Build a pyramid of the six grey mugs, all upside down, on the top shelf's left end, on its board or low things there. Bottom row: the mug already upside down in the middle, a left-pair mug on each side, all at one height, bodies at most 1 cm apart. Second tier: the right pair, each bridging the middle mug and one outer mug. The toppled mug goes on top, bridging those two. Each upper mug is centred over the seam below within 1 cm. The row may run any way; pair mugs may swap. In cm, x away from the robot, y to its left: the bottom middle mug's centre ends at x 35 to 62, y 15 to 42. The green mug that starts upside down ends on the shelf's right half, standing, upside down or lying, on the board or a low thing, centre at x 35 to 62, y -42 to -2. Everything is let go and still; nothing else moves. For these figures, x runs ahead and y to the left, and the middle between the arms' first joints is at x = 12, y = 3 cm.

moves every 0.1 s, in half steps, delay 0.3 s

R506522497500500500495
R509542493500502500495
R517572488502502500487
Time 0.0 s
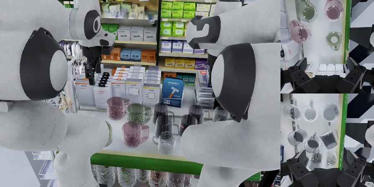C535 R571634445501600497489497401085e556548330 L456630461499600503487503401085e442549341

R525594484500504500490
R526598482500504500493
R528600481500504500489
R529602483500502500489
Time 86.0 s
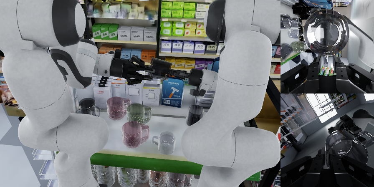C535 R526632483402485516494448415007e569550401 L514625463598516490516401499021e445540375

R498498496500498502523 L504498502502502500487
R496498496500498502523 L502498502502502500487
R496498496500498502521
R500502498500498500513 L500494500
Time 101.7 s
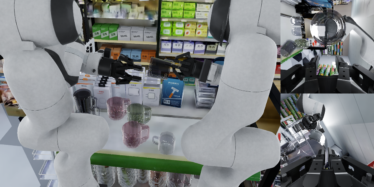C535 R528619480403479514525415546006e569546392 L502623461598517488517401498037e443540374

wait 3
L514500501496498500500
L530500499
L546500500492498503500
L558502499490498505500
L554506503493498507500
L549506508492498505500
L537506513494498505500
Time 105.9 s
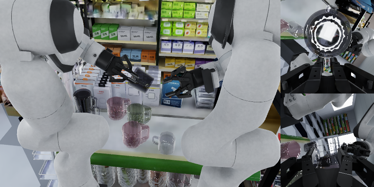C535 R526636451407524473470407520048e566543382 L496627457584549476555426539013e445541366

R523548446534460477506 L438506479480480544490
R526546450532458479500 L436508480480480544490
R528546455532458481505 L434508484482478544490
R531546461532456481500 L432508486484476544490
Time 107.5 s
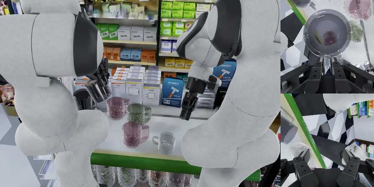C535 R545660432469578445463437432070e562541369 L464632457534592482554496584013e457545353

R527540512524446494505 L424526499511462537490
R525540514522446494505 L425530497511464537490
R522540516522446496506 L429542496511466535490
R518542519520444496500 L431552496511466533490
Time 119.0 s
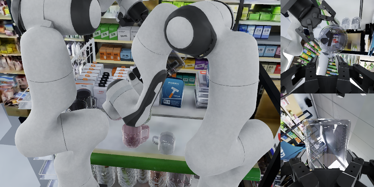C535 R538620472580465548506424435079e537550394 L523595483564559450545525586037e450544402

R473464488511502491490 L512472481493510495500
R477466488509502493490 L508474481494508497500
R483470487509504493490 L506476481494508497500
R487470487507506493490 L504478482494508497500
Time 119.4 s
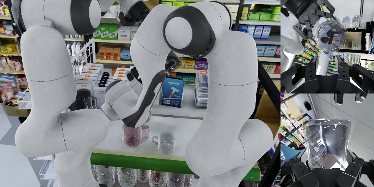C535 R535619473578463550506425434079e536550395 L524594483564557449546525585037e450544403

R489470485508506495490 L504478482496508496500
R489470487508506495490 L505478484496508496500
R489470487508506495490 L503482488496506498500
R491474487506506495490 L501488492
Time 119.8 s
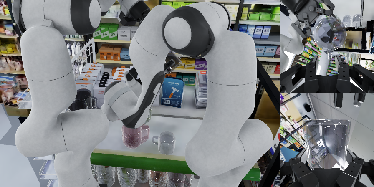C535 R534619473577461550506426433079e536551395 L524593483564557448547525585037e450545403

R493484491 L500494496
R497494492
R502500496
R504502496
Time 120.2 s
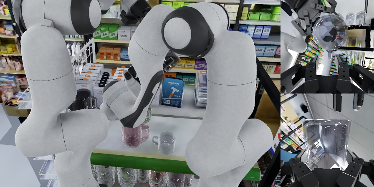C535 R533615472577458548504428431079e535551395 L525591481563555445550526583037e450545404

R504502498
hold
hold
hold
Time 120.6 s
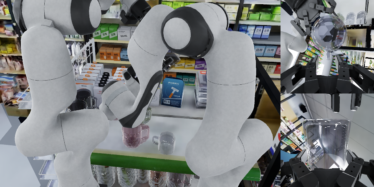C535 R533615471577458547503428430079e535551395 L525591481563555445550527583037e449545404

hold
L514500497500502498500
L528502496500504496500
L537512487500504496500
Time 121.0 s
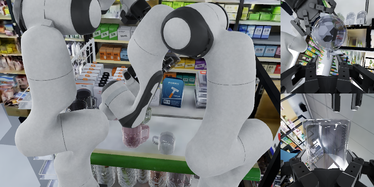C535 R533615471578458547502428431079e535551395 L525591481563555445550527583037e450545404

L540524480
L534532481
L527540484
L519544486
L511544489
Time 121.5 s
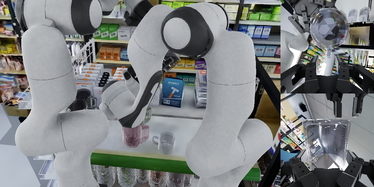C535 R533615471578458547502428431079e535551395 L529591478562553442553527581037e450545405

L507536493506496499500
L506526495506496497500
L504520498508498497500
L504518498510498497500
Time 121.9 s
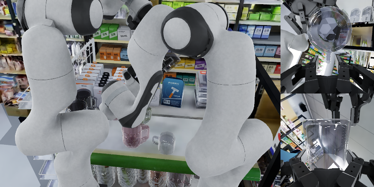C535 R533615471578458547502428431079e535551395 L531595476562552441553529580037e451545405

L504518500510498499463
L504518498510498499463
L502516496508498499466
L499510494506498499475
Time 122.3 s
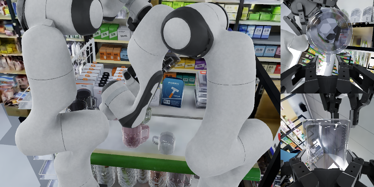C535 R533615471578458547502428431079e535551395 L532596476562551441552529580036e451545405

L498504496504498500483
R498496500 L498504498502498500487
R498496500502498500514 L498504498500500500487
R498496500502498500506 L498504498500500500487
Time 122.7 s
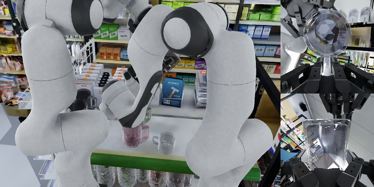C535 R533615471578458547502427431079e535551395 L533598476563553443552526581013e451545403

R498496500502498500506 L498504498
hold
hold
L500496502
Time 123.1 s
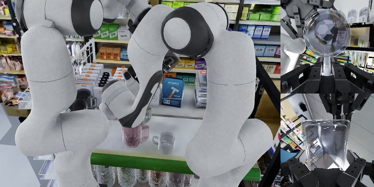C535 R533615471578458547502428431084e535551395 L532598476563553444551526582013e451544402

L500496502
L500496502
L500496504
L500496502
L500496502
R481510488 L487484515
R462520475 L472472529
R482532455497510506500 L458460546
R506546435491520513500 L448452565500500504490
R517546442489522513500 L457458560
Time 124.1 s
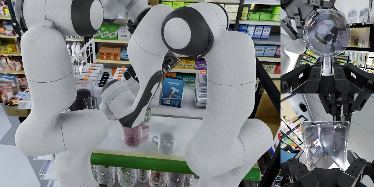C535 R532615471578458547503428430085e535551395 L532598476563553444551526582013e451544402

R546542450487526515500 L454468568499496510490
R569538458486530519500 L452478572497494514490
R579534463486530523500 L454482568495492516490
R589536464485532529500 L442492565498488522490
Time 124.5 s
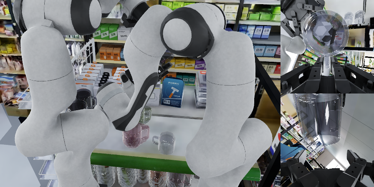C535 R532617464581462544503427432085e534551394 L526594482564556447550523584013e450545404

R595538461485534531500 L431500562500486528490
R583536463485528529500 L436502552500486526490
R581534463485528531500 L431508542502484528490
R579534459483530534500 L427516537505482530490
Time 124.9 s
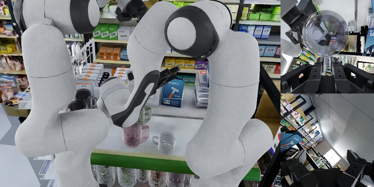C535 R541620459590471533500424435085e537549391 L518594491561562452543525587013e448546408

R569532464483528532500 L434518530504482528490
R565528464483528534500 L428520520509482529490
R561530462485528535500 L420524509511480531490
R555530463485526533500 L422524501511480531490
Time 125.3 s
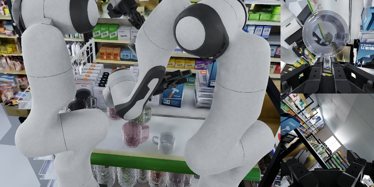C535 R551622454596484521501422437085e542545385 L508596497556571458534527590013e447546409

R551530463485524535500 L417530487511480531490
R547530464485524537500 L414534478511480531490
R543530466487524537500 L413538474511480531490
R539528466489524539500 L411540468513482531490
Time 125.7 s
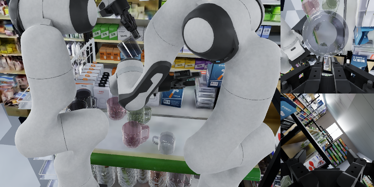C535 R559623450600498509504420440085e546543378 L497600501549580465525526593013e447545406

R535528469489524539500 L410542462515482531490
R531528469489524539500 L412542460515484529490
R526528472492522541500 L412542454515486529490
R520528474494522543500 L409542452517488529490
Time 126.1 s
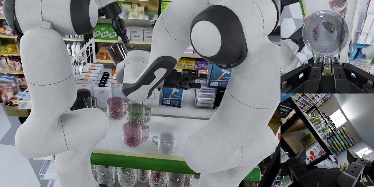C535 R565624446599513498509420441085e550541371 L485606499539588473514524596013e448543398

R516528477496522543500 L411540452516490527490
R510526479496520543500 L413540449516492527490
R506526481498520542500 L413540445518494526490
R501526484498520542500 L415540447518494526490
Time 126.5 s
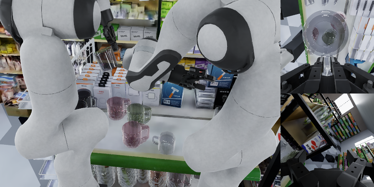C535 R569625442595528486515421441085e553541365 L473613494529594480505519598013e451541388

R497524488500520544500 L417540443518494526490e526506405
R492522495502520544500 L416540441518494526490e524508406
R490520499502518544500 L421538445518496524490
R484518503504520546500 L431546446516498523490
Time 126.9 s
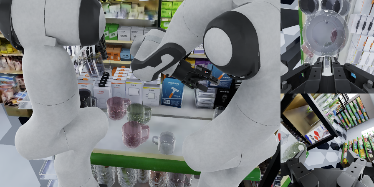C535 R570626439587543478522424438085e555541359 L461620489518598487499513599013e455541378

R482518506506520546500 L443550451516500521490
R481518508506516542500 L454546460514500517490
R481516512508514539500 L469546471511502513490
R481516512507512536500 L478540482509502509490
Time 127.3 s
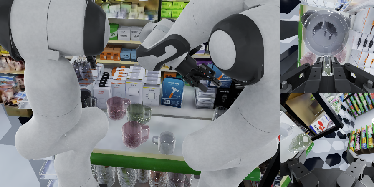C535 R570627438576558471528431434085e557541354 L450627482507600494495507600013e458542368

R481516512507512532500 L485534489507502505490
R483514514504510528500 L490526495507502505490
R483514514504508524500 L492518499506504503490
R485514513502506522500 L496512500504504504490
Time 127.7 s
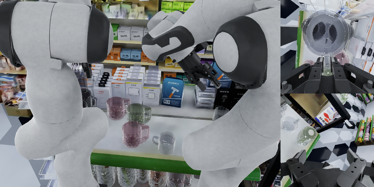C535 R569627438564570469533438429085e559541351 L445636477502600497493503600013e460543364

R485514513502504520500 L498510502504504504490
R487514513502504520500 L500510504
R487514513502504518500 L500512504
R487514513502504518500 L503512506
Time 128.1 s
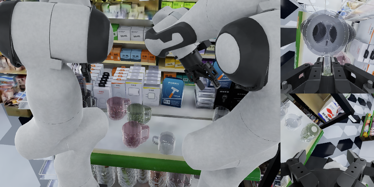C535 R568627438558575469535443426085e560542349 L444640476501600498493502600013e460543363

R487512513501504516500 L503508506
R489512511501502514500 L503502508
R491512511499502512500 L503498508
R491512511499502512500 L503496510
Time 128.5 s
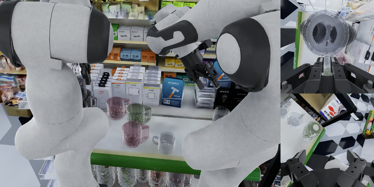C535 R567627439555578469536445424085e560542349 L444642476501600499493501600013e460543363

R491512511499502512500 L503496510
R493510511499500508500 L503496508
R495508508 L503496508
R497506506 L501498506
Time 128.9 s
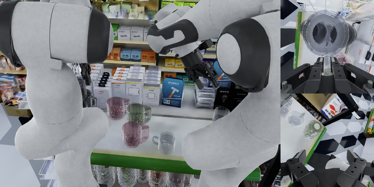C535 R566628439553579469536446424085e560542348 L444643476501600499493501600013e460543363

R496504504 L498498504
R498502502
hold
hold
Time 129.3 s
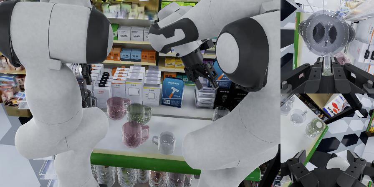C535 R566629440550581469538448424085e560542349 L444642477500600500495500600013e460543363

hold
hold
hold
hold
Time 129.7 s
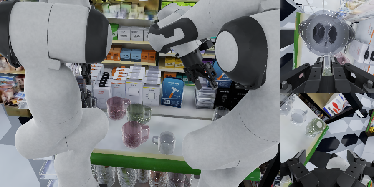C535 R566629440550581469538447424085e560542350 L444642477500600500495500600013e460543363

hold
L502502502502500502490
L504506504505500506490
L504512504507500507490
L506518499507498507490
L506524495507498507490
L505530492507496507490
L503530490505496508490
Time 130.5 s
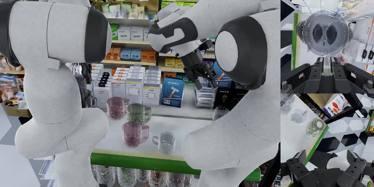C535 R566629440550581469538447424085e560542350 L444642478499600502497498600013e459543363

L501530490503496506490
L499522490500496504490
L499516490
L499510492
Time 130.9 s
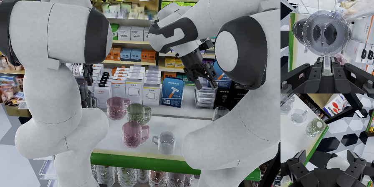C535 R566629440550581469538447424085e560542350 L445645479497600505497495600013e460543363

L499508492502496504490
L499508492502496504523
L499508492502496504523
L499506490500496502523
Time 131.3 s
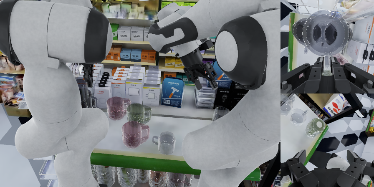C535 R566629440550581469538447424085e560542350 L445647479496600505497495600013e460543364

L499504488500496502515
L501486488500498502506
L507468489
L505440492500498500507
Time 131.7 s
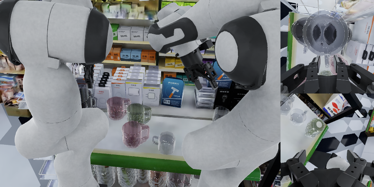C535 R566629440550581469538447424085e560542350 L445647479495600505496495600033e460543364

L503422492498500500508
L501398492496500498519
L495382494496500498512
L494392497496500496515
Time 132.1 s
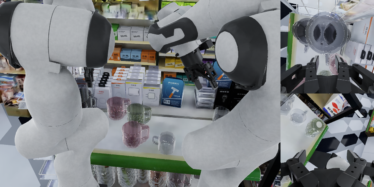C535 R566629440550581469538447424085e560542349 L446644478494600507496493600040e461544361

L492410497494500497507
L493444495494502497505
L493470495492502497500
L495488494492502497500
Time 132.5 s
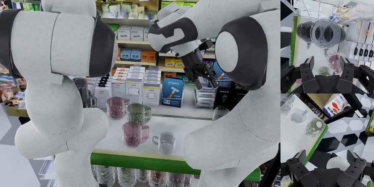C535 R566629440550581469538447424085e560542349 L446629478493599508495491599058e463545355

L495492494492502495500
L496492496492502495500
L496492496492502495500
L496492500494502497500
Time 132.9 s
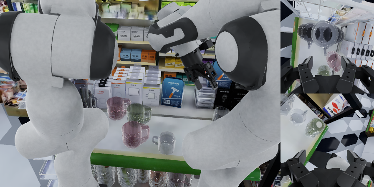C535 R566629440550581469538447424085e560542349 L446625478493599509495491599061e463546354

L498496504496504496500
L500500504
L500502504
hold
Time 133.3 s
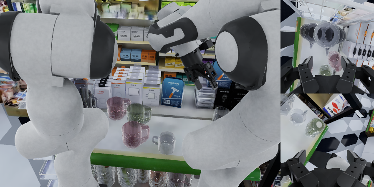C535 R566629440550581469538447424085e560542349 L445624477494600506494493600061e463545354

hold
hold
hold
hold
